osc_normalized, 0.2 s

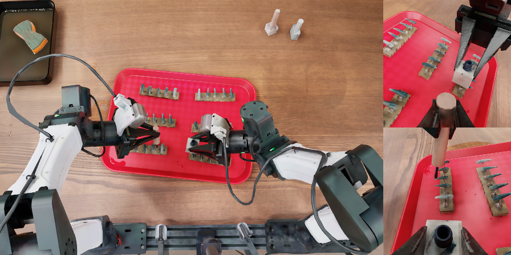R 222 20 81, 10 91 -40, 97 -18 -17, 28. L 241 122 130, 13 -88 -45, -92 -28 29, 13. Camera 20 34 891, 29 -1 -96, -3 -100 0

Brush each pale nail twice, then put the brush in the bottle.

[0.000, 0.000, 0.000, 0.000, 0.000, 0.000, 1.00, -0.010, -0.014, -0.023, -0.022, -0.004, -0.021, 1.00]
